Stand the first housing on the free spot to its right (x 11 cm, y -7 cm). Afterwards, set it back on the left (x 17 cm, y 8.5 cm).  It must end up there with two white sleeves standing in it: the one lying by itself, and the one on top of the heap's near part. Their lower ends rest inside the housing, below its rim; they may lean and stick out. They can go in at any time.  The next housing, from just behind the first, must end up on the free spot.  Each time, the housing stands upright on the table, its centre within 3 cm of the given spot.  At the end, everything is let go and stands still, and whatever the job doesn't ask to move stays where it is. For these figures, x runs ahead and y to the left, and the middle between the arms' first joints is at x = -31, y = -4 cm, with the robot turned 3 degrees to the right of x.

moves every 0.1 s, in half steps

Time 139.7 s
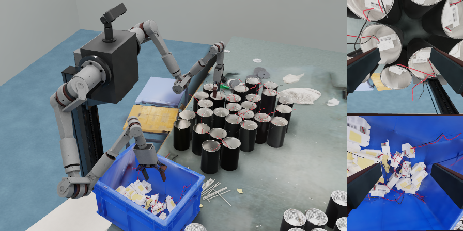C535 R481796543527596494590473465078e405777516 L565794724498600502466501406079e518780746

L501498485500502500500e502498495
R496498495 L503492444497512499500e511488483
R496498495 L499486387495520498500e519480465
L486478341494528496500e526468448
L465474313494534496500e527460435
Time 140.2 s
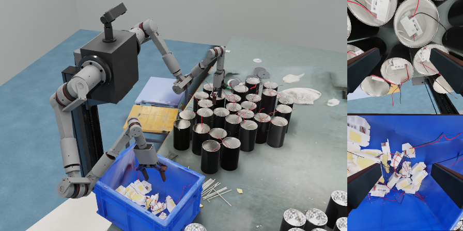C535 R481796543527596494590473465078e405777516 L562792697498600498452497412079e521776737

L443474304497534497500e527452428
L419476308499534498500e525446425
L401480330501532497500e522446426
L395486360503528497500e516448432
L406494396506522498500e511452443
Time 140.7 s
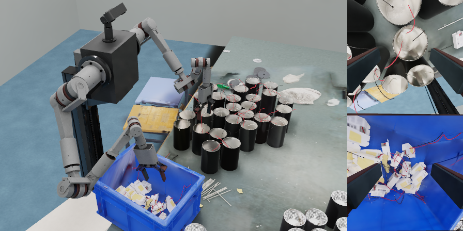C535 R481796543527596494590473465078e405777516 L538788652498600497431497428079e526764720

L426498431508516497500e508460457
L457500465505510496500e506474475
L485498488501506497500e504488492
hold
L503498503
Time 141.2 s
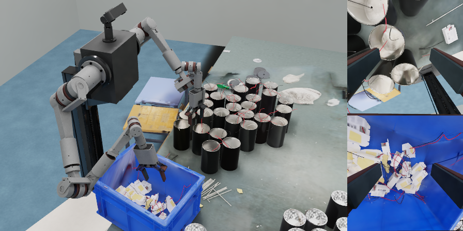C535 R481796543527596494590473465078e405777516 L529788644499600499427499432079e526759714

L503500503
L503500503
L503500503
hold
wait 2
R500490500500500500460 L500512500500500500460
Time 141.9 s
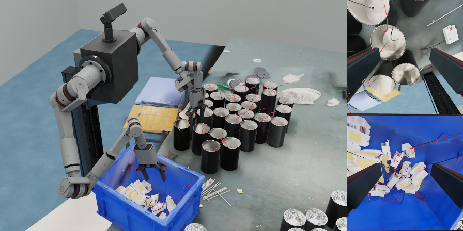C535 R480796543526596494590473465074e405777516 L530788644499600499427499432075e527760714

R500482500500500500460 L500524500500500500460
R503476501500500500460 L500528500502500499460
R503476501500500500466 L498528501502500499475
R503476501499500498481 L498528501500500500491
R502478499499500498492 L500530500
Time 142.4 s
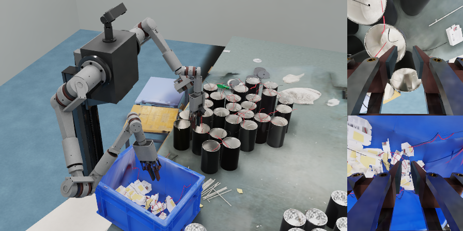C535 R480790543526596494590473465016e410775515 L530795644500600499427499432027e526762716

R502478499 L500530500
R502486499 L499518503
R502484499 L499518503
R500478500 L500524500
R501476502 L500526500
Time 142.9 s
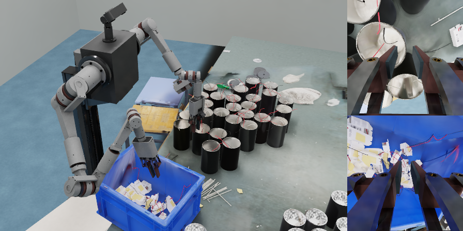C535 R480785543526596493590473465015e414774515 L530801644500600499427499432027e524765719

R503478501 L500522500
R502480499 L501520502
R502482499 L501518502e485518499
R500486500 L501516502e482518496
R500492500 L497510499
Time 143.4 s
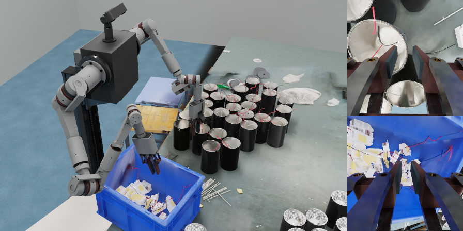C535 R480781543527596493590473465015e418772514 L530806645500600500427500432027e522768719

R503492501 L498510501
R501490502 L500512500
R500492500 L500508500
R500496500 L500504500500500500474
L500502500500500500474
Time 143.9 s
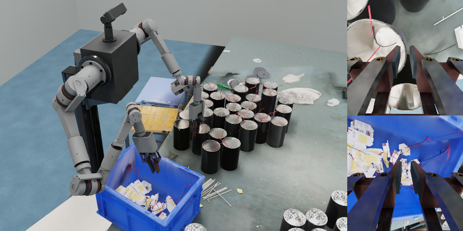C535 R480780543527596493590473465015e420771514 L530807644500600499427499432011e522769720

L500500500500500500485
hold
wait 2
R502488499 L500488500
R502478499 L500476500
R502474499 L500472500e496494484
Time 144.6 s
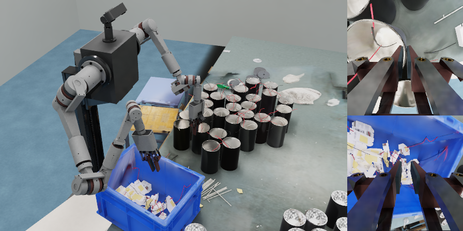C535 R480777543526596493590473465015e423770514 L530805645500600500427500432006e522768719

R500476500 L502474499e497494486
R502486499 L499486498
R503496501 L500496500
hold
hold
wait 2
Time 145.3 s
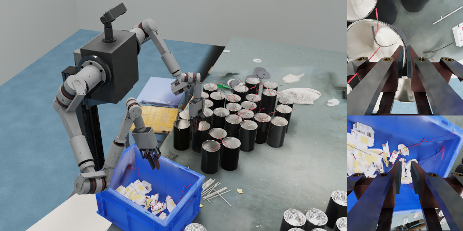C535 R481774543527596494590473465015e425768514 L530803645500600500427500432006e521768718

L461506457e482494464
L389512383e449484402
L369506371e438478391
L428498433e466486442
L484498485
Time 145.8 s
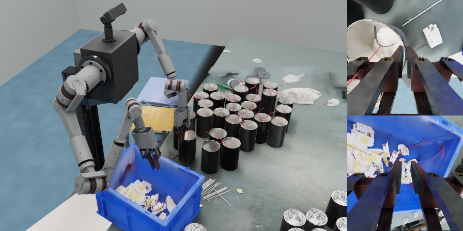C535 R481774543527596494590473465015e425768514 L510804625500600499426499432006e512765701

hold
hold
hold
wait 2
L500510500
L500520500
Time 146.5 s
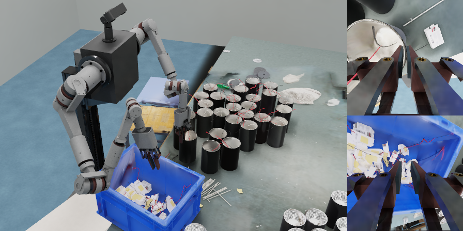C535 R481774543527596494590473465015e425768514 L511805625500600499427499432006e512765702

L501518502
L499512503
L498508501
L500506500
L500502500501500502521
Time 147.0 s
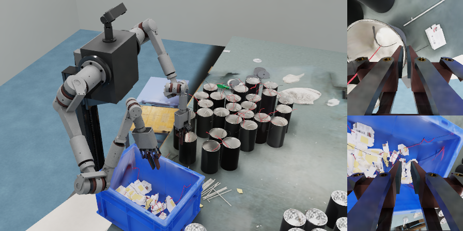C535 R481774543527596494590473465015e425768514 L511807625500600500427500431006e512766703

L500500500501500502522
L500500500500500500518
hold
hold
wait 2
L500488500
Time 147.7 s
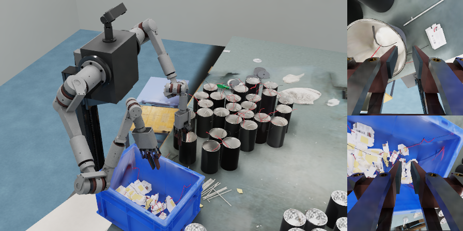C535 R481774543527596494590473465015e425768514 L511807626499600500427500432026e512766703

L500476500
L499472498
L499472498
L502472499
L502470499
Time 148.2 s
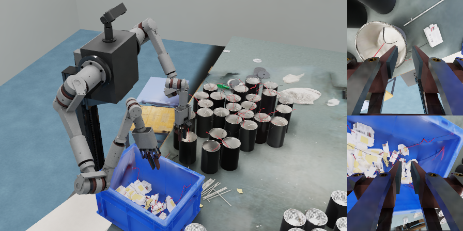C535 R481774543527596494590473465015e425768514 L511800626499600500427500432026e513763700

L499470498
L499476498
L499488498
hold
hold
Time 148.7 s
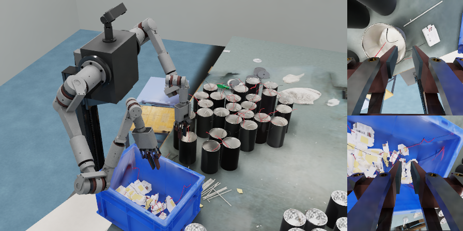C535 R481774543527596494590473465015e425768514 L511797625499600500427500432026e514762701

hold
L516498520e512502515
L552488572501500504500e540508556
L596472633502498506500e570510602
L621454673e584502635
L619442684499498498500e582492647
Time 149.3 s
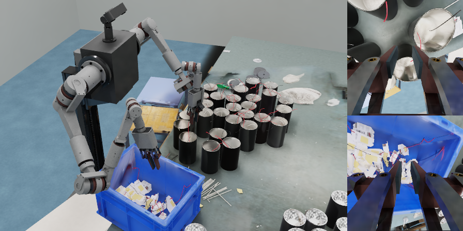C535 R481774543527596494590473465015e425768514 L530789654496600501427498432026e526763719

L596442667498500494500e564486632
L560458610498500494500e537488589
L523484545e513494536
L505498509
hold
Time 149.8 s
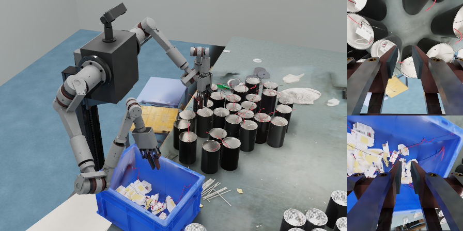C535 R481774543527596494590473465015e425768514 L541782674499600500427499432026e534761736

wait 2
R511502513503498503500e511500507
R541508549511496507500e544498522
R577514593517492511500e582492544
R600516634517490517500e613482565
R606518661512488521500e632466581
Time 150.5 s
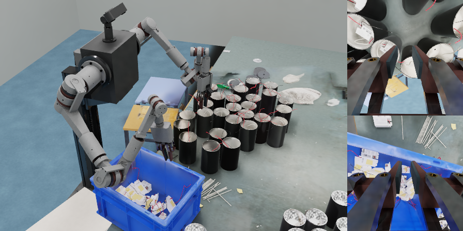C535 R497778565516599506593487467015e443765525 L541782674499600500427499432026e534761736

R599518670504488522500e631454590
R583518661496492523500e620444594
R567518635490496519500e601442589
R548516602488498513500e573452571
R526510559489500506500e542468544
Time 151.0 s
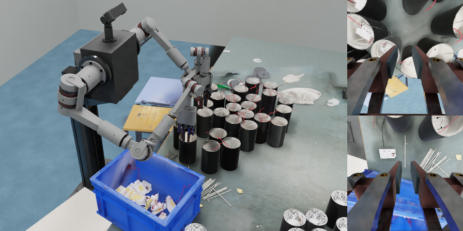C535 R515782597500600502596500470015e468754545 L541782674499600500427499432026e534761736

R508502523e515488518
R501500504
hold
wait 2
R503514501e497504497
R510550505e489510487
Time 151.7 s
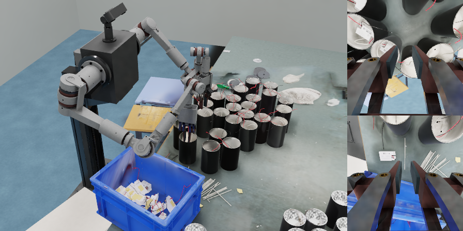C535 R517785601500600500596500471015e470753546 L541782674499600500427499432026e534761736

R515596507e478518476
R512634504e469526467
R503658497e462528461
R490666489e459528460
R481656484e461524463
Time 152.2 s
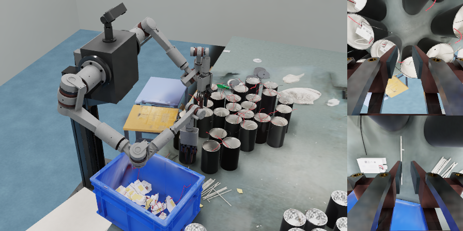C535 R519818603501600500596499471015e463758539 L541782674499600500427499432026e534761736

R476626481e467518469
R479578484e478512480
R490530491e490506491
R497506499
hold
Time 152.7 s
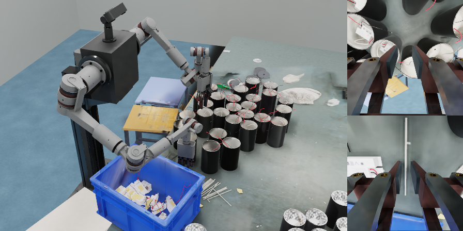C535 R515836600500600499596500471015e458761535 L541782674499600500427499432026e534761736

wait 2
R501512502e497506503
R502532506e491520510
R500538506e490522512
R496520506e494512507
R498504501
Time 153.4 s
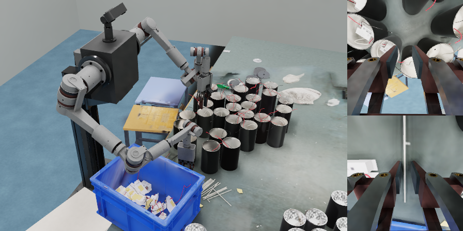C535 R516841600500600499595500470015e457764537 L541782674499600500427499432026e534761736

hold
hold
hold
R500502500500502500484
R500500500500502500484
R498500501501500502493
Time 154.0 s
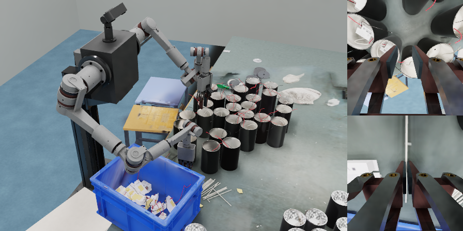C535 R515841600500600500595500470002e457764536 L541782674499600500427499432026e534761736

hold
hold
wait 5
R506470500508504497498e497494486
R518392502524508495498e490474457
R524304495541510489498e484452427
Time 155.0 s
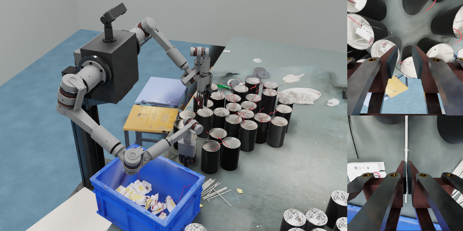C535 R517826602502599513595502468001e455761532 L541782674499600500427499432026e534761736

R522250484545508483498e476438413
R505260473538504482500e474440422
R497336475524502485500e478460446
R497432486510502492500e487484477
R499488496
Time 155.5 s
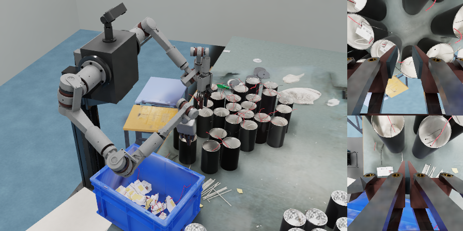C535 R519785597514593535594500465000e451750517 L541782674499600500427499432026e534761736

hold
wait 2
R500500500500500500516
R499500498500500500516
R500500500500500500513
hold
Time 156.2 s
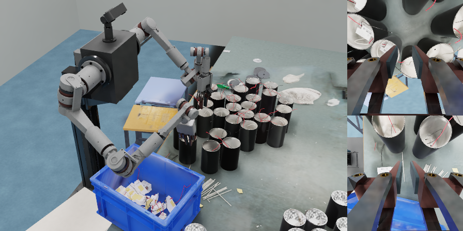C535 R518785597513593535594500465014e451751517 L541782674499600500427499432026e534761736

hold
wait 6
R504532505495500504500e506506511
R508612516481498511500e522522537
R505694526466496517500e534540569
R491728527456492518500e538550586
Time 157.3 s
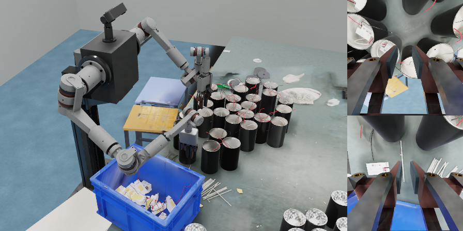C535 R520813600505598517594501466014e455756526 L541782674499600500427499432026e534761736

R478706516456488514500e531544584
R480632509470490507500e519530557
R491552503488496502500e506512523
R497510503
hold
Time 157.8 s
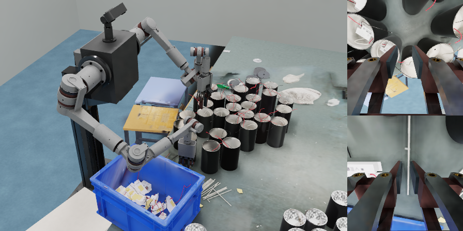C535 R516836602500600500596501471014e459762537 L541782674499600500427499432026e534761736

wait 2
R501510497e499504503
R504530494e492516507
R504534494500498500500e490518508
R499520498e496510506
R498504501
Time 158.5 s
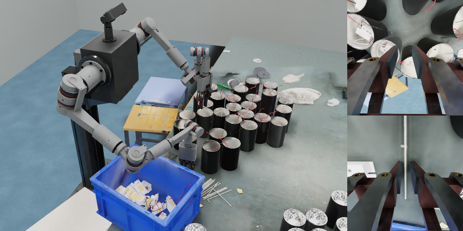C535 R517841601500600500596500471014e458764537 L541782674499600500427499432026e534761736

hold
hold
hold
R500502500500500500485
R500500500500500500485
R500500500500500500493
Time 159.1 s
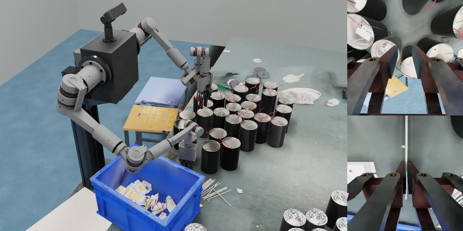C535 R517841601500600500596500471003e458764537 L541782674499600500427499432026e534761736

R500498500
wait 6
R504472499506502500498e498492488
R516394496525508497498e490472455
R522304485541512491498e477452421
R517252470545510483498e467440405
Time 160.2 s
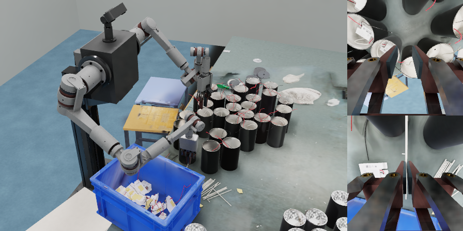C535 R519813601504598522594503467002e455758528 L541782674499600500427499432026e534761736

R501262461537504480498e464442413
R492338467524502483498e472460442
R496434482510502492498e487484475
R500488496
hold
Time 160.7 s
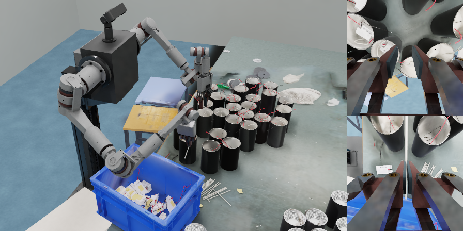C535 R519785595513593535594500465002e450750516 L541782674499600500427499432026e534761736

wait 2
R502500506e500498500
R511502524504504494498e500500500
R520504548509506490498e497502499
R521504569514508486498e497502499
R521502586520510484498e497502497
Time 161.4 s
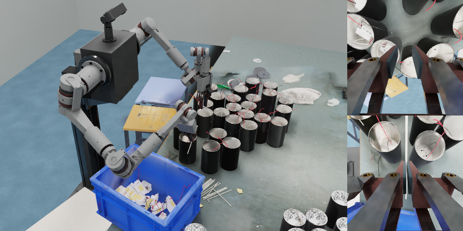C535 R523785607523588543591495460002e450751516 L541782674499600500427499432026e534761736

R514498595522510485498e497502497
R505494600526508488498e497500497
R496490599528506490498e497500497
R488488590527506492498e497502497
R483488576524504495498e497502499
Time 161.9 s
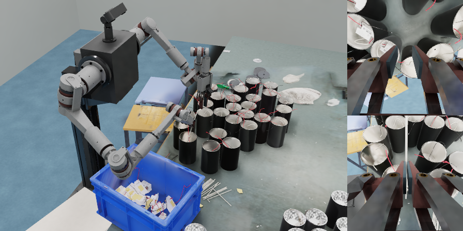C535 R524782633535571561588498452002e449751516 L541782674499600500427499432026e534761736

R485490557518502498498e500500500
R489494534510502498498e500500500
R494498513e500500500
hold
hold
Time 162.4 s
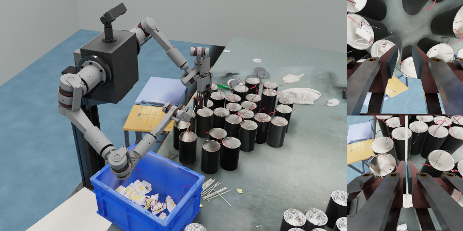C535 R522781640536567565587500451002e448752515 L541782674499600500427499432026e534761736

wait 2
R504546499e485520501
R503636497e456556503
R492660495e448562504
R485592495e471532502
R493520498
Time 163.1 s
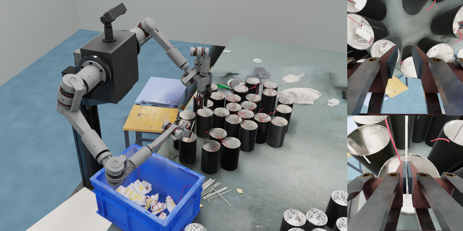C535 R521805639536567565587500451002e441761516 L541782674499600500427499432026e534761736

hold
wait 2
R502500499500500500515
R502500499500500500515
R500500500500500500512
hold
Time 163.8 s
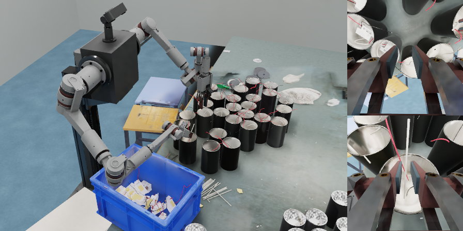C535 R521804639536567565587500451015e441760516 L541782674499600500427499432026e534761736

hold
hold
hold
R499488496
R495478493
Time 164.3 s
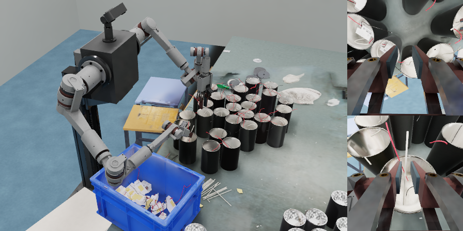C535 R521803639536567565587500451015e441760516 L541782674499600500427499432026e534761736

R497474491e486522509
R496474489e482534515
R495470493
R495472491
R495474491e490522512
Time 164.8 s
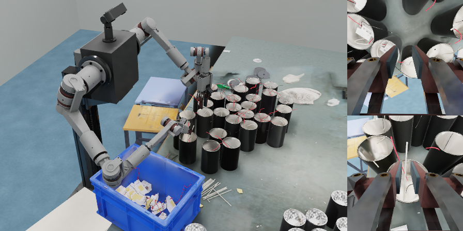C535 R520795636537567565587500451015e438763516 L541782674499600500427499432026e534761736

R497474491e487534522
R497486497
R500496500
hold
hold
R511500494497500499500e506500504
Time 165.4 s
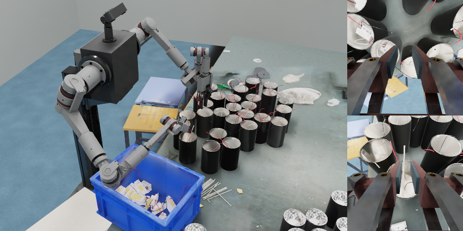C535 R520793634537567565587500451015e438766519 L541782674499600500427499432026e534761736

R540496477490502495500e519498512
R578490452479506491500e538494527
R608482428471512490500e552492538
R626474409465516492500e565488550
R626466396464518496500e574484562
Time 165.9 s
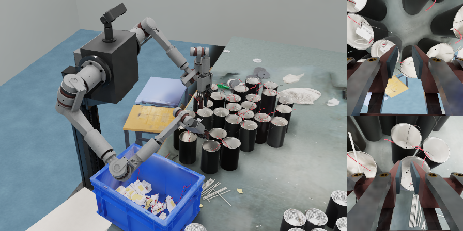C535 R541791618545577545582483446015e447765526 L541782674499600500427499432026e534761736

R612462386465522504500e575478570
R586464385467524514500e578472578
R552468398470524524500e575468583
R517476419478522532500e569464583
R487482443484518538500e560464582
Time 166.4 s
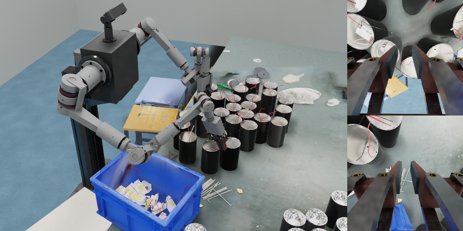C535 R558784586532594507573480435015e467757548 L541782674499600500427499432026e534761736

R464488466487514541500e552464579
R451488488492510541500e543466571
R449488502496506536500e532470558
R458490507500502528500e520478544
R472494506500502517500e512488527
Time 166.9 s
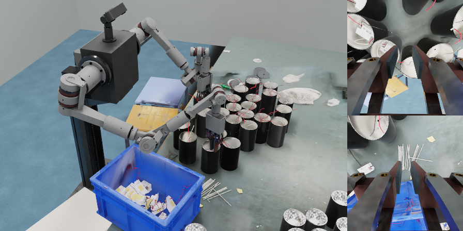C535 R546782582501600500572499431015e476750563 L541782674499600500427499432026e534761736

R489496506e504496511
hold
hold
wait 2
R504506500499498498500e499500498
R512522504497496497500e497502491
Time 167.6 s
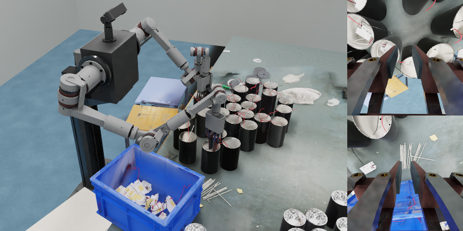C535 R546783584500600500573500432015e476750563 L541782674499600500427499432026e534761736

R518542508494496496500e495504481
R522564509494494496500e492508471
R520584508494494496500e486510462
R513602506497496497500e484512457
R503616501e481512454
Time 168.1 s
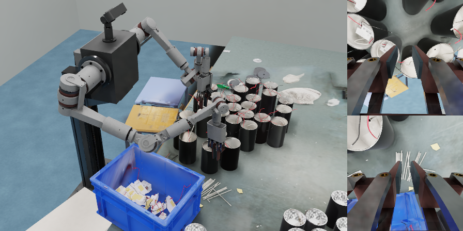C535 R552803588505600497576494435015e474752555 L541782674499600500427499432026e534761736

R490622495500500504500e481510454
R479622489500502506500e482506456
R474614482502506506500e480506456
R471598479502508506500e482504462
R473574478502508506500e486502473
